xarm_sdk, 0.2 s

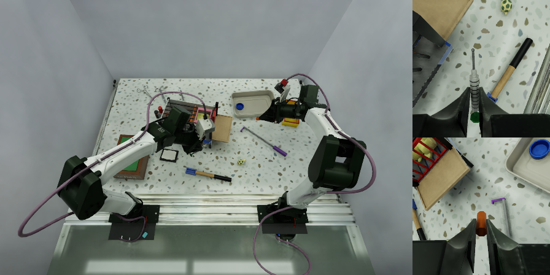R 387 -240 158, 46 75 -47, 63 -65 -42, 13. L 242 37 139, 19 -68 -71, -92 -37 10, 11. Camera -113 11 860, 49 0 -87, 0 -100 0
right.set_servo_cartesian([386.9, -240.2, 157.7, -138.6, -50.8, 9.9])
right.set_gripper_position(129)
left.set_servo_cartesian([241.7, 36.8, 139.3, 171.6, -44.4, -62.4])
left.set_gripper_position(105)

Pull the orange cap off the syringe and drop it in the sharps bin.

right.set_servo_cartesian([401.9, -266.7, 141.1, -143.6, -48.8, 10.6])
right.set_gripper_position(0)
left.set_servo_cartesian([245.6, 51.0, 150.1, 171.0, -40.9, -55.0])
left.set_gripper_position(0)
